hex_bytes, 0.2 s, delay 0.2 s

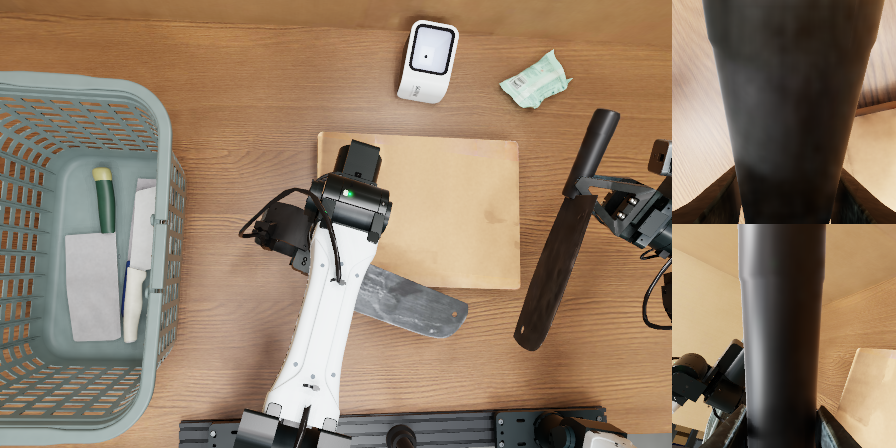R 367 547 108, -86 9 51, 30 88 36, 31. L 29 710 22, -16 97 -16, 31 21 93, 40. Camera 851, 9 99 9, 100 -9 0

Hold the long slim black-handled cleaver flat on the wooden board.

80395590F54A7A3782FFF7CF95B8087A77D2B48FFF
